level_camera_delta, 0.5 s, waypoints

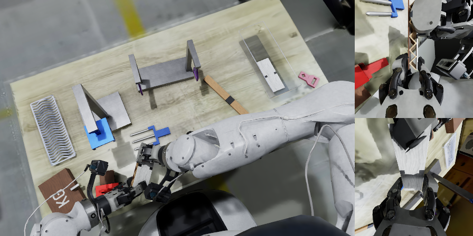R -92 811 100, -56 83 7, -80 -56 21, 53. L -108 811 15, 76 46 46, 55 -83 -7, 20. Camera 908, 0 96 26, 100 0 0

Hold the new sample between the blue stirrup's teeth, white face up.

R516476497500499500521 L501500500500500500480
